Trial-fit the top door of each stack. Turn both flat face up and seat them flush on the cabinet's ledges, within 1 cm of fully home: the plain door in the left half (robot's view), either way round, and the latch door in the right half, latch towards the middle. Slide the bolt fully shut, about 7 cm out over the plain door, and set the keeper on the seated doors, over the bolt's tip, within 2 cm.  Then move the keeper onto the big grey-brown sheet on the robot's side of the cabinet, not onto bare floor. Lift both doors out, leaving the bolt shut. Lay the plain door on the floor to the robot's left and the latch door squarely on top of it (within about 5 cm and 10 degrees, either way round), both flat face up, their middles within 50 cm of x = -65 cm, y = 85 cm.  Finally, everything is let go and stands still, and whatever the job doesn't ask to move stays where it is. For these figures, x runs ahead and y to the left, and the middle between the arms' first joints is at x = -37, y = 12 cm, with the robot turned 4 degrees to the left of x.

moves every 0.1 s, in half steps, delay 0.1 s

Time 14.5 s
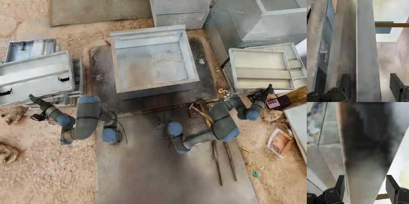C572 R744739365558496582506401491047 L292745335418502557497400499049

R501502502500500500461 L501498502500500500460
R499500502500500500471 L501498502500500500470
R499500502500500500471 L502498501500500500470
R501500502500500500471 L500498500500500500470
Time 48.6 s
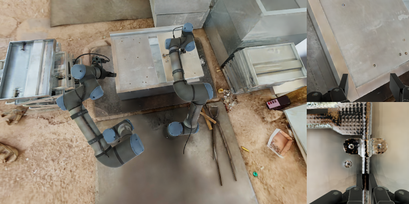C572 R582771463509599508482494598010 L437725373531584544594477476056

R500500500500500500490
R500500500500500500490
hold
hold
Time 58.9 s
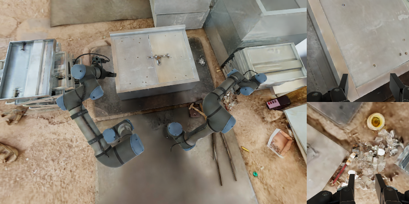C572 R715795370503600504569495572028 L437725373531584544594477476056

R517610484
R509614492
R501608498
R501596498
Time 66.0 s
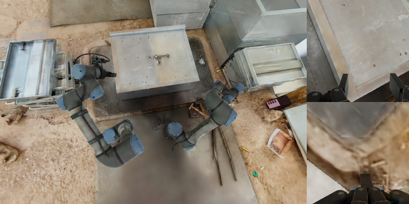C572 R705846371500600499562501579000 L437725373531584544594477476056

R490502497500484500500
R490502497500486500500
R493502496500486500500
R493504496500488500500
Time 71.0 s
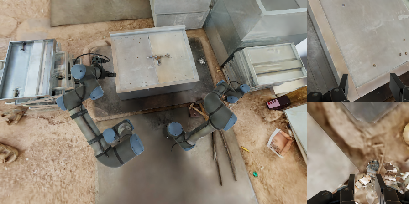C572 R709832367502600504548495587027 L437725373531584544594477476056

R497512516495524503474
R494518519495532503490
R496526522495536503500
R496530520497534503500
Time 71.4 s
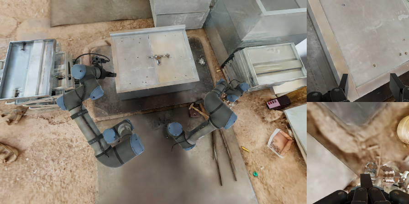C572 R708834369501600501561498579000 L437725373531584544594477476056

R498534514497522503500
R498532508498512501500
R501526504
R501520502
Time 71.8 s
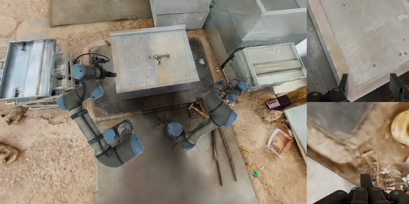C572 R708839372500600500571500570000 L437725373531584544594477476056

R499512502
R498508499
R498504499
R500504500
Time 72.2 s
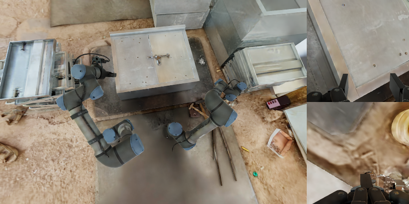C572 R708840372500600500572500570000 L437725373531584544594477476056

hold
R499504502
R499508502
R500510500
R500510500
R498508499
R498510499
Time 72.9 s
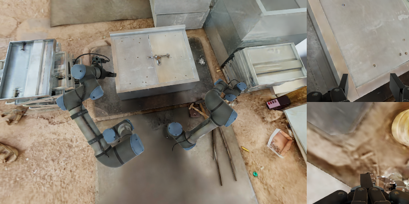C572 R708841372500600500572500570000 L437725373531584544594477476056

R498510499
R500510500
R500510500
R500510500
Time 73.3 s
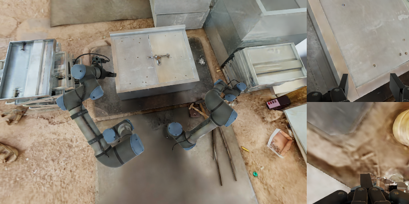C572 R708842372500600500572500570000 L437725373531584544594477476056

R500510500
R498510499
R498510499
R498510499
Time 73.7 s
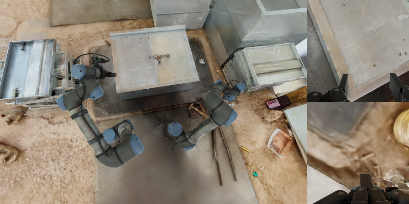C572 R708843372500600500572500570000 L437725373531584544594477476056

R500510500
R500510500
R500510500
R500510500
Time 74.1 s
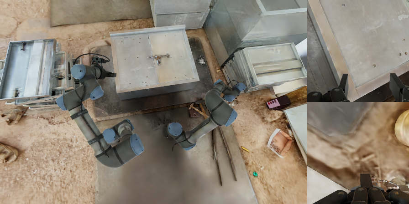C572 R708844372500600500572500570000 L437725373531584544594477476056

R500510500
R498510499
R498510499
R498510499
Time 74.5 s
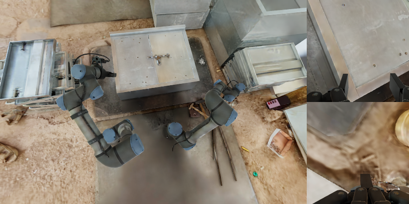C572 R708845372500600500572500570000 L437725373531584544594477476056

R500510500
R500510500
R500510500
R500500500
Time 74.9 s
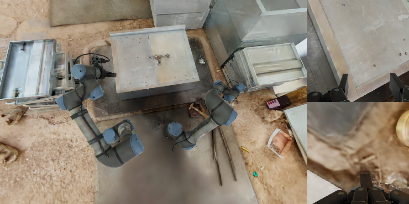C572 R708845372501600500572500570000 L437725373531584544594477476056

hold
R500498500
hold
hold
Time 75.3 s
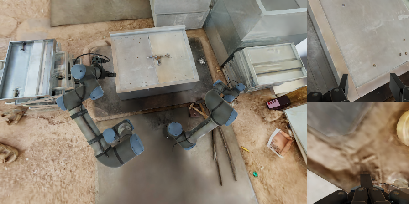C572 R708845372500600500571500570000 L437725373531584544594477476056

hold
R499502502
hold
R499504502
R497506503
R493508508
R489508509
R486510511
R485508508
R481506509
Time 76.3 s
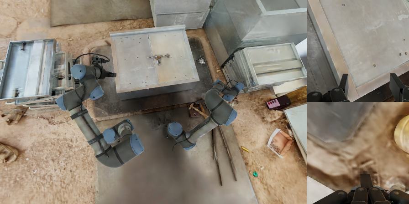C572 R707846374501600500572499570000 L437725373531584544594477476056

R480506503500492500500
R481506494500486500500
R484504489499480502500
R486504490499484502500
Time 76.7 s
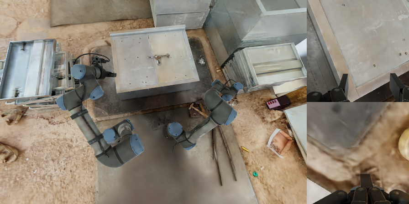C572 R705846374502600500568499574000 L437725373531584544594477476056

R488504492499484502500
R490504493500486500500
R490504493498486501500
R492504493498488501500
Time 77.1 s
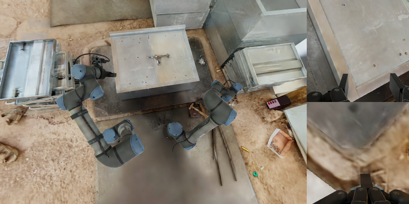C572 R703846373501600501560499580000 L437725373531584544594477476056

R492504493499490502500
R492504493500492500500
R492504493500494500500
R493504494498492501500
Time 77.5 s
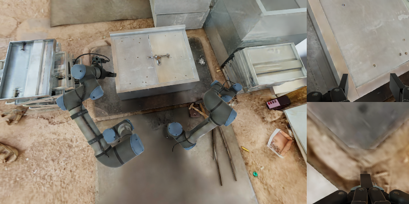C572 R702845372501600501555499583000 L437725373531584544594477476056

R493504496499492502500
R493502494499492502500
R493502496500492500500
R493504494499492502500
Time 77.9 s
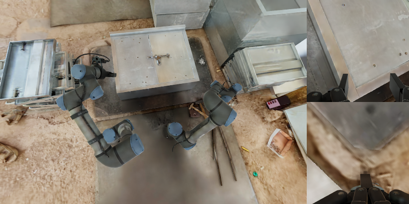C572 R702845371501600500551499586000 L437725373531584544594477476056

R493504494500492500500
R493502494499492502500
R492504493498492501500
R493504494498492501500
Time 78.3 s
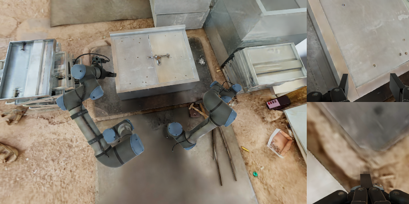C572 R701845371501600500547499588001 L437725373531584544594477476056

R495504496
R495504496
R496502499
R496502499
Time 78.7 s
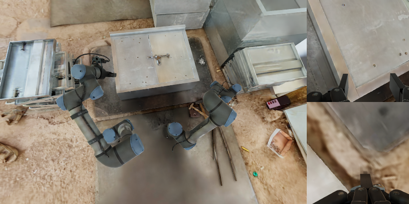C572 R701845370501600500545500590001 L437725373531584544594477476056

R496502499
R500500500
hold
hold
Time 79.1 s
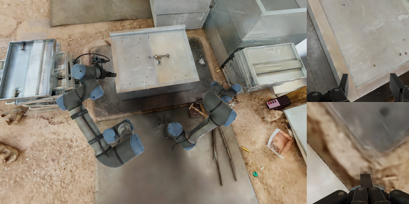C572 R701845370501600500544500590001 L437725373531584544594477476056

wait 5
R500494500
R500486500
R504470499
R509458498502502499500
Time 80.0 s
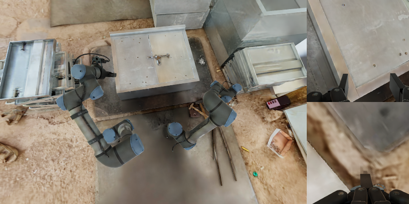C572 R700844370500600499544501590001 L437725373531584544594477476056

R521452493505504497528
R528450491505506497528
R534456489505506497526
R534464489504506499513
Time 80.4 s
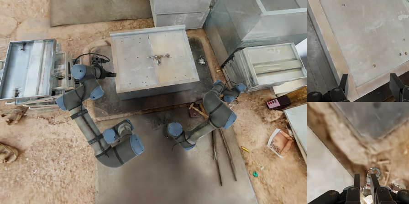C572 R704836369501600501546498589021 L437725373531584544594477476056

R528476491504506499500
R520482495
R507494498
R504498499
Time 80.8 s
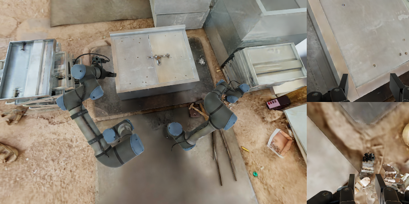C572 R709832367502600504549496587028 L437725373531584544594477476056

hold
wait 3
R500506500500506500500
R502514501501514498500
R504524501501522498500
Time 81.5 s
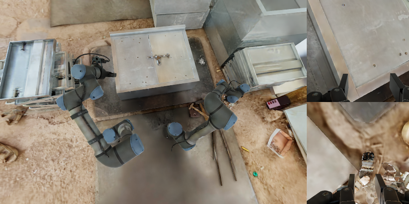C572 R709832367502600504551496586028 L437725373531584544594477476056

R506532502501526498500
R503530503502524501500
R503526503502520501500
R499514502500510500500
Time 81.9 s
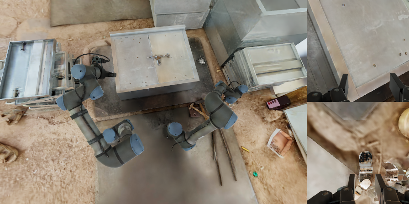C572 R710837368503600504563495577028 L437725373531584544594477476056

R500506500
hold
hold
hold
